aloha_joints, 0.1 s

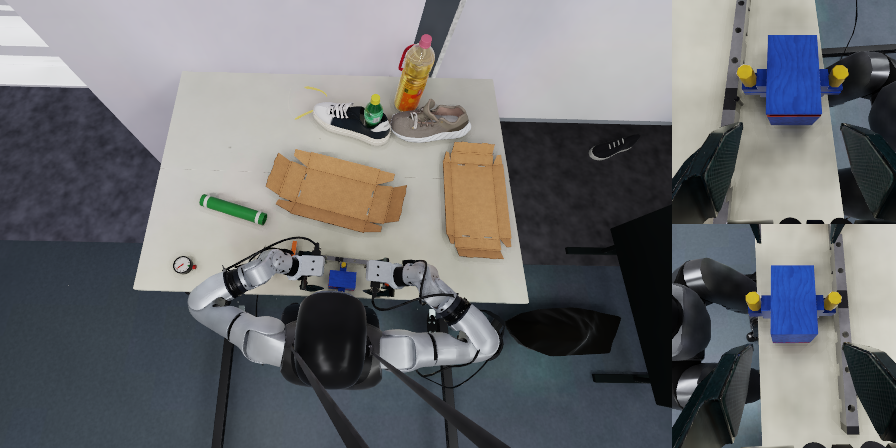R joints -12 -81 4 -45 48 41 52, 174 -86 101, 3 68 -73, 100 -3 2, 59. L joints -37 68 -36 -43 -42 47 -45, 182 37 74, -2 -70 -71, -100 4 -1, 68. Camera 14 4 1000, 33 0 -95, 6 -100 2
[-0.654, 1.178, -0.622, -0.743, -0.735, 0.821, -0.786, 0.83, -0.218, -1.408, 0.074, -0.790, 0.838, 0.710, 0.910, 0.73]

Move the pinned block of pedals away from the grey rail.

[-0.650, 1.149, -0.652, -0.738, -0.716, 0.823, -0.766, 0.84, -0.221, -1.410, 0.077, -0.782, 0.844, 0.721, 0.908, 0.73]
